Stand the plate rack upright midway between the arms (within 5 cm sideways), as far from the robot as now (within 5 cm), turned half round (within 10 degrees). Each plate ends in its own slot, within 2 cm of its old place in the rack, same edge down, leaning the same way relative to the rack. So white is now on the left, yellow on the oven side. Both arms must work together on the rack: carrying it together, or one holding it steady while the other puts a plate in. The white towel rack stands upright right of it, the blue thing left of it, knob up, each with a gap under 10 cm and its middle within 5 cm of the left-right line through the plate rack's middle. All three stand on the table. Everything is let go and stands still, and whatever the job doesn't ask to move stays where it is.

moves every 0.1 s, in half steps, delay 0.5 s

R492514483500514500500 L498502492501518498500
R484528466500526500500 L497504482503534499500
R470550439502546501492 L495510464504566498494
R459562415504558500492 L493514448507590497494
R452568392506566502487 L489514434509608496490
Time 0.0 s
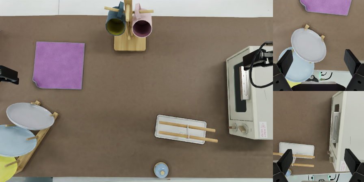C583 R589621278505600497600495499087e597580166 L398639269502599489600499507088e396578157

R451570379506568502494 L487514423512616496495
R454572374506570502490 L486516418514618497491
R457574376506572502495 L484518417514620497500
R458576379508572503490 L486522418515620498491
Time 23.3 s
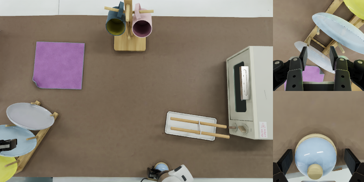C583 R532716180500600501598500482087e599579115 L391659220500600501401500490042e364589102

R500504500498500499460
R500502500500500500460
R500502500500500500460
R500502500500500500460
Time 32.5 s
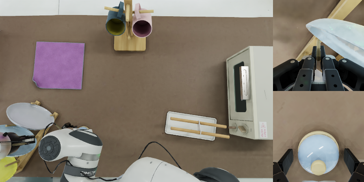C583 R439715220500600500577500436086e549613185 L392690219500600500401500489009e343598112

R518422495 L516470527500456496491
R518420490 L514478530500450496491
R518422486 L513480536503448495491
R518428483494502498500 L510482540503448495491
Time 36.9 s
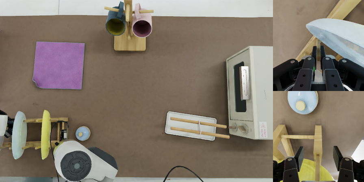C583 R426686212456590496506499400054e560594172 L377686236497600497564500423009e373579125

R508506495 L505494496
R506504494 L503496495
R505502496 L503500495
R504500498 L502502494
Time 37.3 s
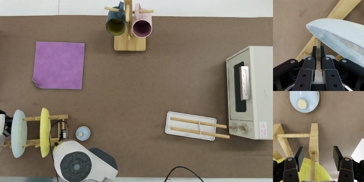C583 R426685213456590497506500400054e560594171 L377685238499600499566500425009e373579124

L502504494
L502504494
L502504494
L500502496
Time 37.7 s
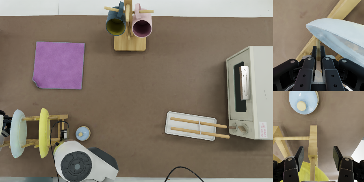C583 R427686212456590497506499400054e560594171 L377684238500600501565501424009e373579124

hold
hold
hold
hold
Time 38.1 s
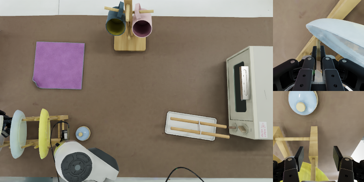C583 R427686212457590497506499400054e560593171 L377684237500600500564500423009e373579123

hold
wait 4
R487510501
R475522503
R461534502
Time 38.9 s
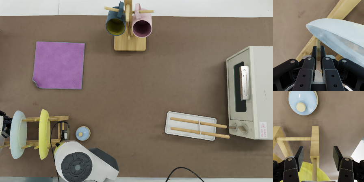C583 R427686212457590497506499400054e560593171 L378684237500600500564499423009e372579123

R446544504
R446536506
R452526512
R462516516
R468510518
R472506515
R473506513
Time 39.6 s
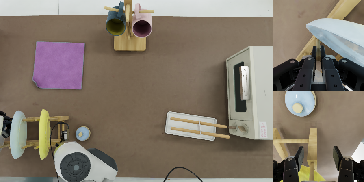C583 R426689211458590496507499400054e559594171 L378684237500600500564499423009e372579123

R475508510
R481508507
R488506504
R495500504499502502490
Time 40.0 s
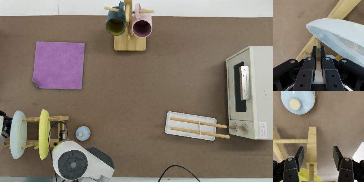C583 R424691211457590495507498400054e557596172 L378684237500600500564499423009e372579123

R502496501500500500490
R504494500500500500490
R506496499
R507496497
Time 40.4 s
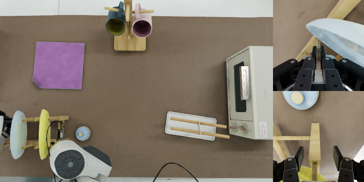C583 R421692212457590497506499400054e555598174 L378684237500600500564499423009e372579123

R507498497
R507498497
R507498497
R507498497
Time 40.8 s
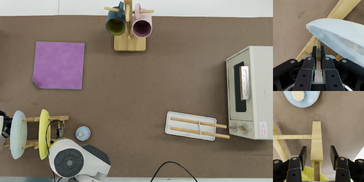C583 R420692213456590497506499400044e554599174 L378684237500600500564499423009e372579123

R507498497
R507498497500500500460
R507498497500500500460
R507498497500500500460
R507498497500500500474
R508500495500500500481
R508500495500500500481
R507500497500500500481
R507500497
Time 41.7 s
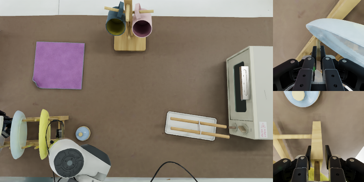C583 R420692213456590497506499400022e554599174 L378684237500600499564499423009e372579123

R507500497 L496500502
R505500496 L494500501
R504500498 L494500501
R514482504500494500490 L500482500502492501491
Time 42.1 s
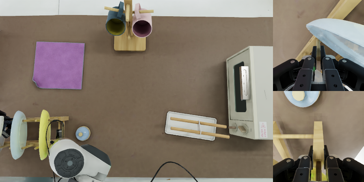C583 R420692213456590497506499400018e554599174 L378684237500600499564499423009e372579123

R524464510500490500490 L507466500502488501491
R550440522498480499490e540466492 L525442497502478501491
R570422532498472499490e556458490 L541424495501470503491
R586432535498470499490 L558434494499468502491
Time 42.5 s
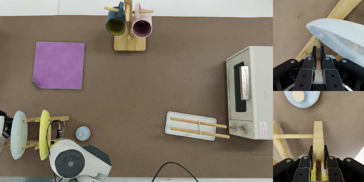C583 R420691213456590497506500400018e555599174 L378684237501600499564499423009e372580123

R596450535500470500490 L570450494500470500491
R597472530500472500490 L575472493498472499491
R572488521497480501490 L554488494497478501491
R573496520497480501490 L556496493497478501491
R576500522497478501490 L562500492497478501491
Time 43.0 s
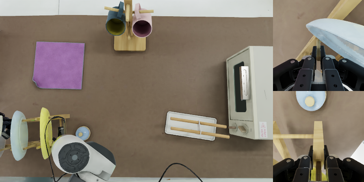C583 R427684216456590494515500401018e560595173 L382677236500600500571500429009e371580120

R590502526497476501490 L574504492497474501491
R576502522497480501490 L563504494497478501491
R579502524498480499490 L569506496498478499491
R585502527497478501490 L573506496497478498491
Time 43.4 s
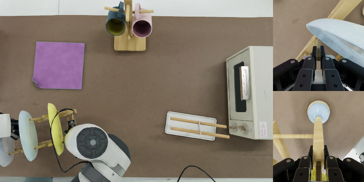C583 R439679221458590489526501404018e568590172 L393671236500600501579501438009e373580118

R594504531497474501490 L582508497497474498491
R579504528497478501490 L570508501498478499491
R581504529497480501490 L573510504497478501491
R584504532497478501490 L578510504497478501491
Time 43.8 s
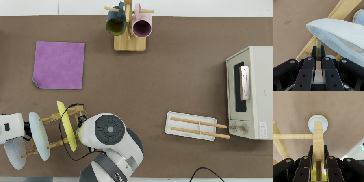C583 R450678224459590485536501407018e573587171 L403671234499600501585501447009e374580118

R591502536497476501490 L587508505498474499491
R579500533499480502490 L573508508498478499491
R580500534498478503490 L577506508498478499491
R584498536498476503490 L582506509497476501491
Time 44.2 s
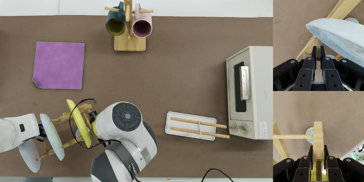C583 R462678228461590480546500411018e578585169 L413670232500600501590501456009e376579119

R593498540498474503490 L595506507497474501491
R579498536498478503490 L578506511498478499491
R579498536498478503490 L581506511498478499491
R581500537498476503490 L583508510498476499491
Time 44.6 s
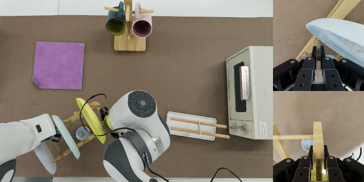C583 R473679231464590476555500417018e581584169 L425671230500600501594501466009e378578121

R589500539498474503490 L595508507498474499491e555488540
R576498536499478502490 L579508510498478499491
R577498539501476503490 L582508512497476498491
R578498542501474503490 L585508511497474498491
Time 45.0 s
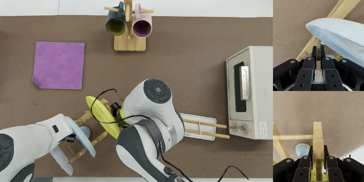C583 R484679235467590472564499423018e584583169 L437671229500600501597501476009e382577124

R584498546502472501490 L593510509497472498491
R572496543502474501490 L580512512497476498491
R571508545502474501490 L581524513497476498491
R571522545502472501490 L582536512497474498491
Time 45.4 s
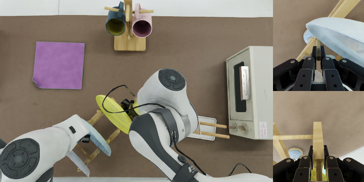C583 R496679238470590468571499430018e586582169 L449670227499600502599501486009e386576127

R573532546502470501490 L589546509497470498491
R555556540502474501490 L569570510496476500491
R536570532499480502490 L546584513494484498491
R519572526499486502490 L525584516494488498491
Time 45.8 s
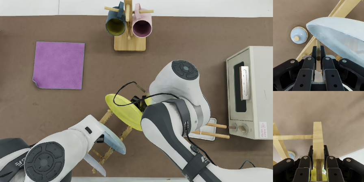C583 R506679241472589465578499437018e588582170 L460670226499600502600501497009e391576131

R507566523501488503490 L512578515494492498491
R502558520501488503490 L507570511496492500491
R500548519502490504490 L504564509497492498491
R498542518502490504490 L504558509497492498491
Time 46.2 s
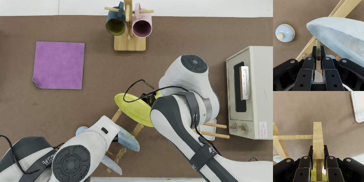C583 R515683245476590463583499444018e589583171 L471674225500600503600500506009e396575135

R498534518502490504490 L503548507498492496491
R497528517502488504490 L503546507497492498491
R495526518502488504490 L503544507498492499491
R495524518502488504490 L503546507498492499491
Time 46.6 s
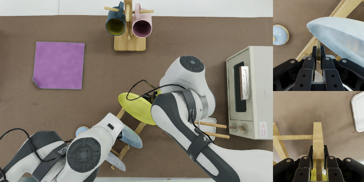C583 R517692245477590462583498445018e589585175 L473682226499600501600501507009e399575140

R495524518502488504490 L502548508498494499491
R495520518502490504490 L500548507498494499491
R494518517502490504490 L500548507498494499491
R494514517502490504490 L500544507497494498491
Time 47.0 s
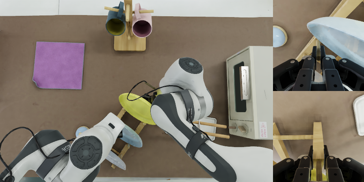C583 R517695245477590462583498445018e589586177 L473686226499600501600501507009e400576141

R494512517502490504490 L498542506497494498491
R494508517501488506490 L498538506497494498491
R492508516501488506490 L498536506497494498491
R492508516501490506490 L498536506497494498491
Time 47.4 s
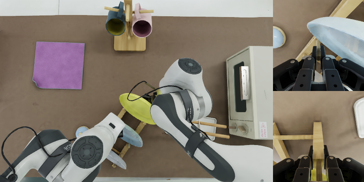C583 R518697245477590462583498445018e589586177 L473688226499600501600501508009e401576142

R494506517501494503490 L498534506497494498491
R494506517 L500532507498494499491
R494506513 L500528504
R494506510 L500524504
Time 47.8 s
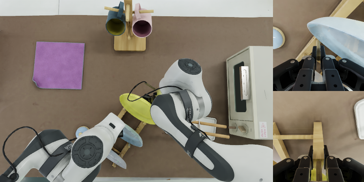C583 R518698245477590462584498445018e589586178 L474689226499600501600500508009e401576142

R495506508 L501522503
R496506507 L501522503
R496506507 L501522503
R496506507 L501522503
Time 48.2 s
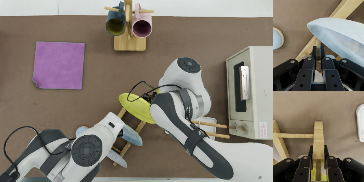C583 R517698246478590462586500449019e589587179 L473690226500600501600500509009e401576143

R496506507 L501522503
R494506506 L499522502
R494506506500500500527 L499522502497500501529
R494506506500502500527 L499522502497500501529
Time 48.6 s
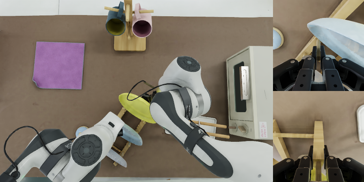C583 R517698247478590462586500449019e589587179 L473690226500600501600500510009e401576143

R494506506500502500527 L499522502497500501529
R493502503500502500518 L502518497497500501517
R493496503502502501505 L505508492
R496490500 L506498490
R498488499 L505492492
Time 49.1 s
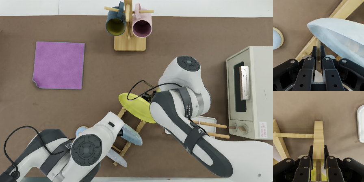C583 R517698247478590461586500449023e589587180 L473691227500600501599499510015e402576143

R500490496 L505490492
R502492494 L503490495
R502492494 L502490497
R502492494 L499490497
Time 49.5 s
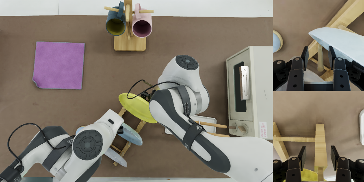C583 R517700248478589461586500450046e588588181 L473694228500600500599500511038e403576145

R502494494 L499492497
R505476489 L498472496
R507460485 L496454495
R518432502 L496420495
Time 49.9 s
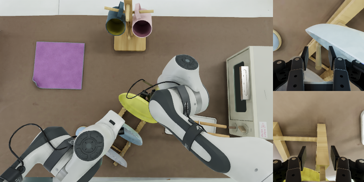C583 R516699248477589461586500450046e588588181 L473694227500600500599500511038e403576145

R528410520 L496392495
R535390538 L496372495
R536382551 L495364497
R536382556494504501500 L494366498
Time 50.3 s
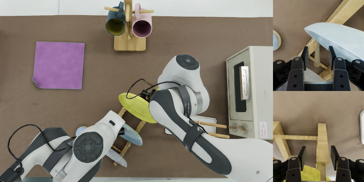C583 R516698249477590463586501450046e589588180 L474692227501600501599499511038e402576144

R532388554494504501500 L496372500
R528410546 L494396501
R524428541 L495418504
R515462528 L496456507
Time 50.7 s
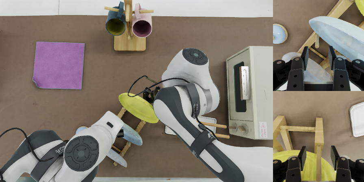C583 R520685251478591464587501450046e589585176 L474677227501600501599499511038e399575139

R511486521 L496482507
R508504514 L494500506
R506512513494500498500 L494506506
R506514513494500498500 L494508506
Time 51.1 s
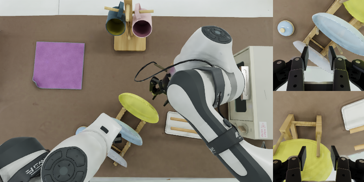C583 R524667257477590464586502449046e591585176 L474657226501600502599499511038e395575134

R506512513494500498500 L493508507
R506510513 L495506508
R503506511 L497506508
R500502507 L500506507
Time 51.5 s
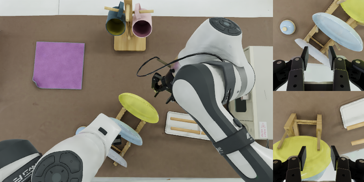C583 R525663259476590464586502449046e591585176 L474652226501600502599498511038e395575134

L504504505
R499496497 L505502503
R499496494 L503498502
R499498494
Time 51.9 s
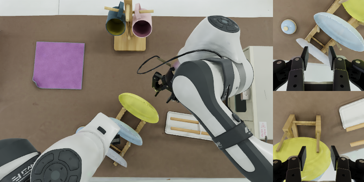C583 R526664260477590462586500449046e591586178 L473652226501600501599499511038e395575134

R500498496
R502498497
R504498498
R504500498
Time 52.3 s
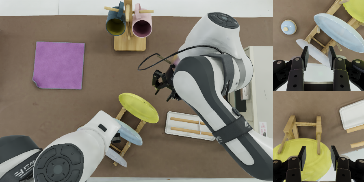C583 R526664261477589461586500449046e591587180 L473653226500600500599500511038e396575135

R504500498
R502500497
R502500497
R502500497
R502500497
R502500497
R502500497
R502502497
R502502497
R502502497
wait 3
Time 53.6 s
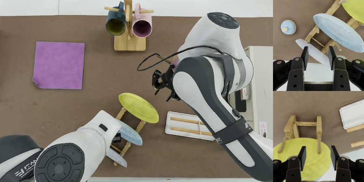C583 R525664261477589462586500449046e591587180 L474653227500600500599500511038e396575135

hold
hold
hold
hold
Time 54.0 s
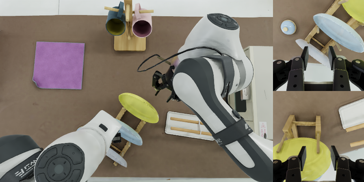C583 R526664260477589461586500449046e591587179 L474653227500600500599500511038e396575135

hold
hold
hold
hold
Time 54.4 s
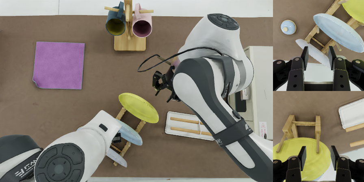C583 R526664260477589461586500449046e591587179 L474653227500600500599500511038e396575135

hold
hold
hold
hold
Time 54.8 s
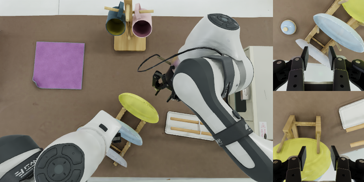C583 R526664261477590462586500449046e591587179 L474653226500600500599500511038e396575135

done
